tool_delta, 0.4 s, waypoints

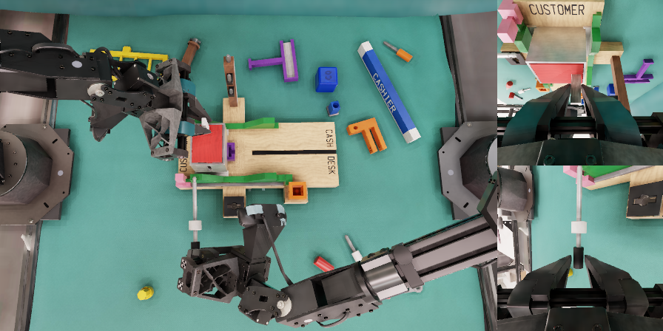R -88 589 -25, -67 68 30, 72 69 5, 14. L -81 552 193, 50 87 0, -1 0 100, 13. Camera 673, 0 98 22, 100 0 0

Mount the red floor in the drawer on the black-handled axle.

R500500499500500500486 L516499494500501501487
